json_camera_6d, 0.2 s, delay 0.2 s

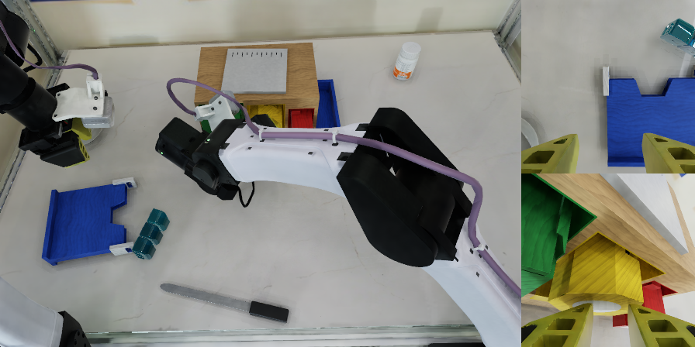R 4 -87 688, 40 -50 77, 68 -40 -62, 21. L -293 -44 599, 27 47 84, 18 83 -53, 40. Camera 619, -5 -54 -84
{"right": {"position": [0.004, -0.087, 0.688], "rotation": [-0.613, -0.770, -0.178, 0.679, -0.398, -0.618], "gripper": 0.021}, "left": {"position": [-0.293, -0.044, 0.599], "rotation": [0.947, -0.293, -0.134, 0.183, 0.831, -0.525], "gripper": 0.040}}

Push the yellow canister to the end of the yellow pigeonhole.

{"right": {"position": [0.005, -0.082, 0.692], "rotation": [-0.621, -0.764, -0.174, 0.670, -0.402, -0.625], "gripper": 0.020}, "left": {"position": [-0.293, -0.044, 0.599], "rotation": [0.947, -0.293, -0.134, 0.182, 0.830, -0.527], "gripper": 0.040}}
